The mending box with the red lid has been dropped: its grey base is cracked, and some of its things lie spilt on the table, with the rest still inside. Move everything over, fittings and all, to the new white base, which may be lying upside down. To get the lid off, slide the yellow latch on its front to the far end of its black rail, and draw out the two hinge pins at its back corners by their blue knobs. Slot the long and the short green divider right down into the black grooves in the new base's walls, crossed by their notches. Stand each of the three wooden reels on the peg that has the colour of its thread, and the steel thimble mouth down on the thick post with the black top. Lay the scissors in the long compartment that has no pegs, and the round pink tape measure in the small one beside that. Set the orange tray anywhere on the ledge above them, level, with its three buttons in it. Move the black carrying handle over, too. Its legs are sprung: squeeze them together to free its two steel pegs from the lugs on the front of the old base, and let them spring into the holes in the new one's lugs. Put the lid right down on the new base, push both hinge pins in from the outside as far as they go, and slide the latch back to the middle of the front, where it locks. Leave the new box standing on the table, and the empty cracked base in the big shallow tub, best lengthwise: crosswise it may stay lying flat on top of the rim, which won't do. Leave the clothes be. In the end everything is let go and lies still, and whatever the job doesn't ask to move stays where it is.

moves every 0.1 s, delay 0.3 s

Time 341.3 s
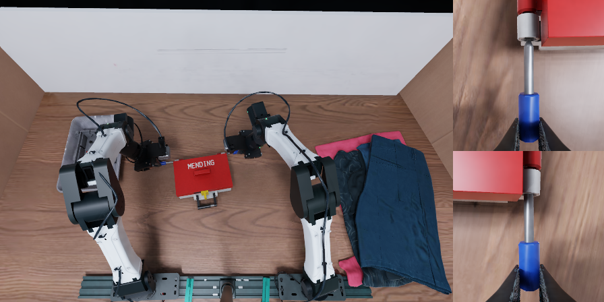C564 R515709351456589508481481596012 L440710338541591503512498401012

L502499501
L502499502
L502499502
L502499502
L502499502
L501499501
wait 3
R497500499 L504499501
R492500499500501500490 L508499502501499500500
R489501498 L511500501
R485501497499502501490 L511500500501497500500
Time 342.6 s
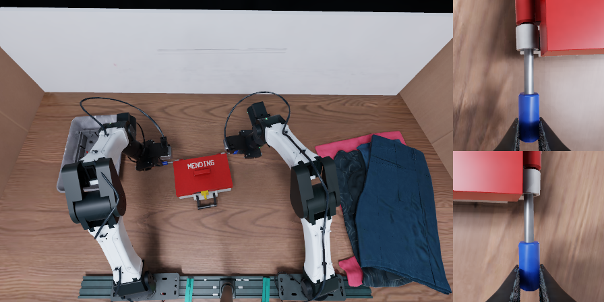C564 R515709351455589508481482596012 L441710339541591503510498401012

R485501497 L506500499500496500500
R484501496 L506500497500496500500
R484501497 L508499496500496500500
R486501498 L508499496500496500500
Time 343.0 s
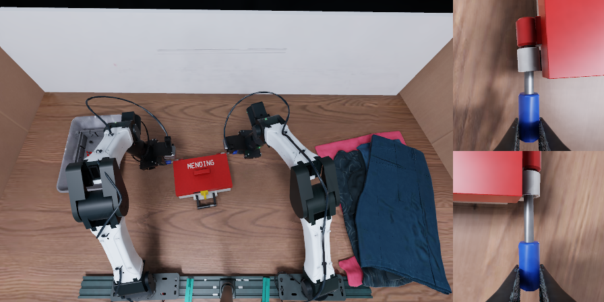C564 R514709351455589508482482597012 L445710340541591504509500400012

R487501498 L509499495499496500490
R486501498 L509500495499497500504
R486502499500502500490 L509500495500497501500
R489502500 L506500495500497501500
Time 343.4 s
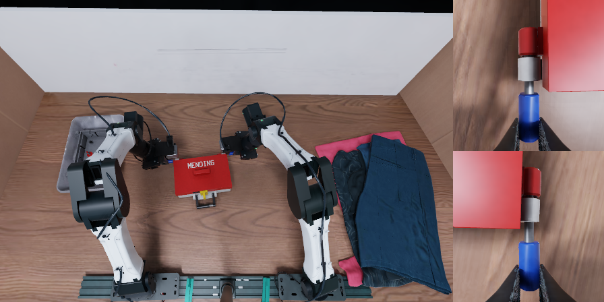C564 R511710350454589508482482597012 L446710341541591505511501401012

R493502500 L504500494499497501500
R495502501 L502500494
R495502501 L502500494
R495502501 L502500494
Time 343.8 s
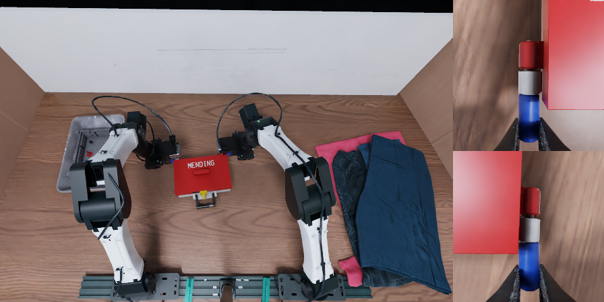C564 R508710349454588507482483597012 L448710341540591506512502401012

R495502501 L502500494499498500490
R495502500 L502500494499499500504
R496501500 L502500494
R496502499 L502500495
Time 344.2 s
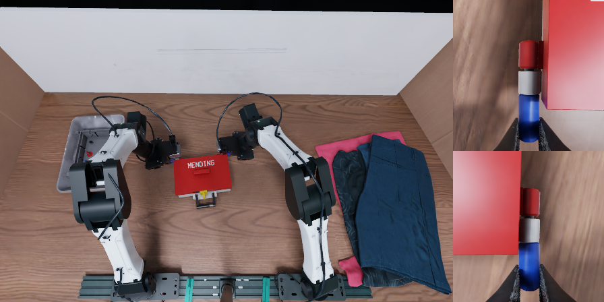C564 R508710350453588508483483597012 L448710341540591507513502401012

R497502498 L503500496
R498502498 L503500497
R498502498 L503500498
R498502498 L503500499
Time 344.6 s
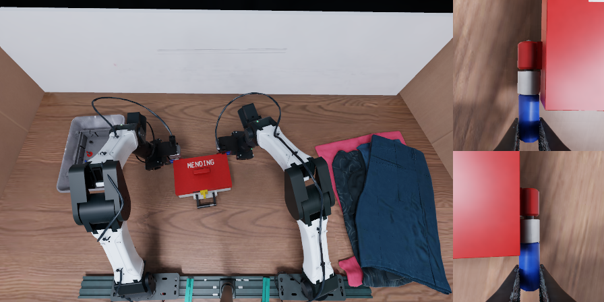C564 R508710350454589509484482597012 L448710340539592508515502401012

R499502498 L503500499
R499502498 L503500499
R499502498 L503500499
R499501498500500500504 L503500499
R499501498500500500490 L503500499500501499490
R499502498 L503500499500501499504
R499502497499500500504 L503500499
R499502497 L503500499
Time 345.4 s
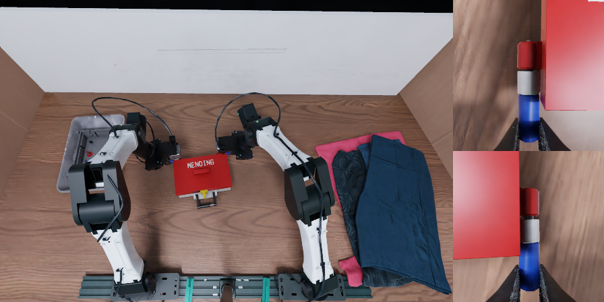C564 R507710350454589509484482597012 L448710340539592508515502401012

R498500500500500501530 L503500499500501499531
R498499502500500501530 L503500499500501499531
R503500502499501499517 L498498503501499500516
R510501504 L492497505
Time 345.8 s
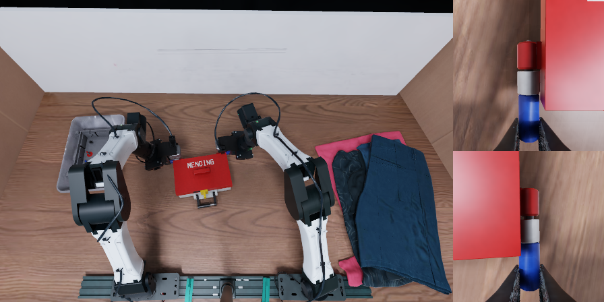C564 R507709351454588510484481597018 L449710340539592507514501401019

R510500504 L492489506503497500500
R510499505 L491481507505497500500
R510489506501502500500 L492473507506498501500
R511480507503502500500 L492466508508498501500
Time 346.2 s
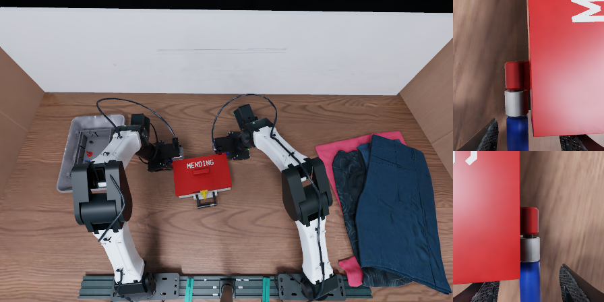C564 R504710350453588510482480596041 L451711339540592505511501401042

R511472507504502501500 L491463509509498502500
R512463508506502501500 L490462510509498502500
R512455510508502502500 L491461508510498502500
R512446513510502502500 L492459508511498502500
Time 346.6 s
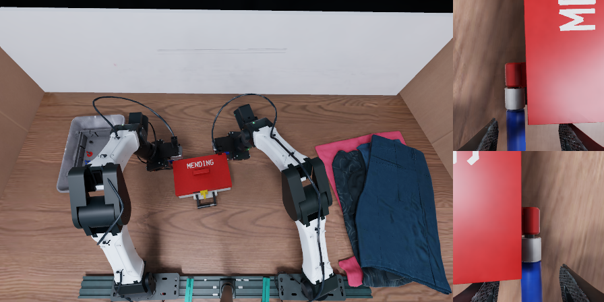C564 R504710350453588509482481597041 L451706338541591507512502401042

R512448512510502502500 L491467508510498503500
R513454510510502502500 L490478507507498503500
R514463506508502501500 L490489506504498503500
R515468503507503500500 L490492506503498503500
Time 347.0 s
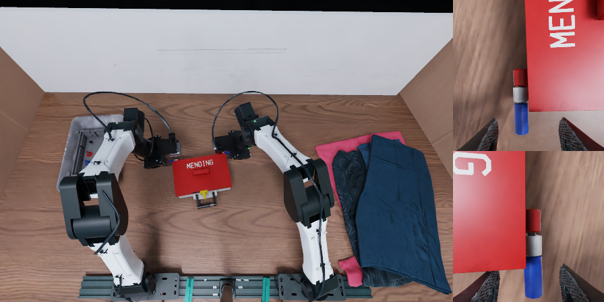C564 R504705349452587509482480596041 L451697338541590513512509401042

R517474502506503499500 L490492506503498503500
R518479502505503498500 L490492506503498503500
R517482504505503498500 L490492506503498503500
R517484505504503497500 L491492506503499503500
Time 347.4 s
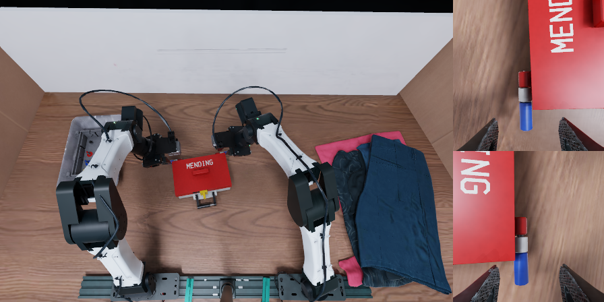C564 R503698349449585512482476595041 L451695338541590515512511401042

R517485505504503497500 L494493504503499503500
R517484506505503497500 L496496503
R517484506505503497500 L498499501
R516486505504503497500
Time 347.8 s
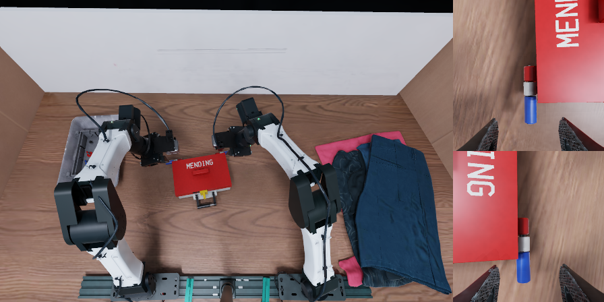C564 R503697349449585512482476595041 L449694339540590517513512402042

R513492504503502497500
R511500503501502498500
R508505502
R504504501
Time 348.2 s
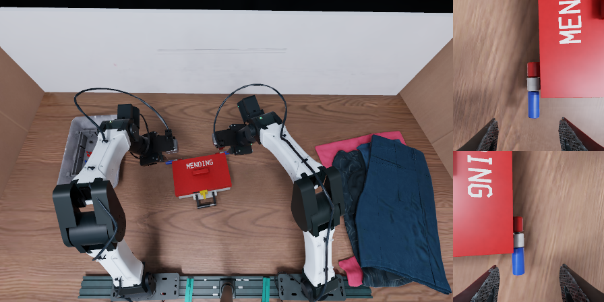C564 R504692349449585516483472595041 L449693340539591518513514402042

hold
hold
hold
hold
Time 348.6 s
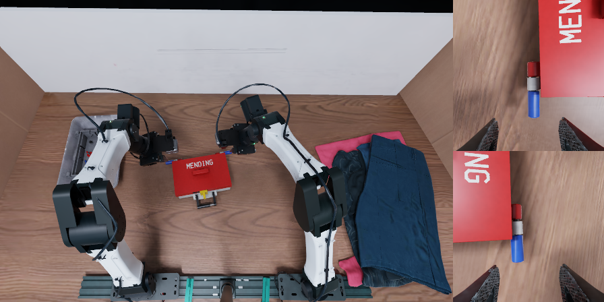C564 R507693349451585517484472595041 L449693340538591518513514402042

hold
hold
hold
hold
